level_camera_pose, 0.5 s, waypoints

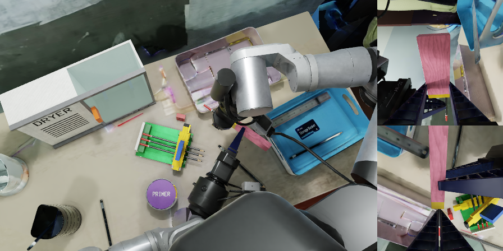R 97 830 236, -1 100 0, -58 0 -82, 5. L 144 824 190, 53 0 85, 0 100 0, 40. Camera 982, 0 97 25, 100 0 0
R524707309499600500442500418005 L536706298553500585500600500040

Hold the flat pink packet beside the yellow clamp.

R527708307499600501442500418000 L536706298553500585500600500000
